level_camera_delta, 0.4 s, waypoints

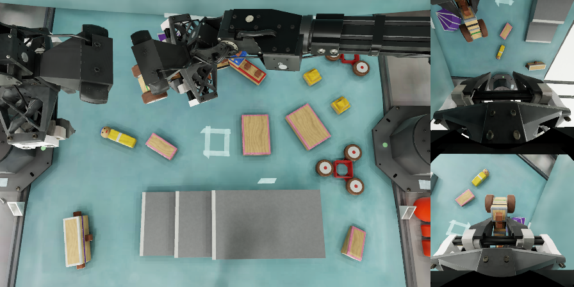R -78 534 258, -52 85 11, -34 -32 88, 29. L -226 429 148, 1 100 0, 8 0 -100, 60. Camera 668, 1 98 21, 100 -1 0

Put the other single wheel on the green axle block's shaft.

R487527499477526472471 L502504502500499503499
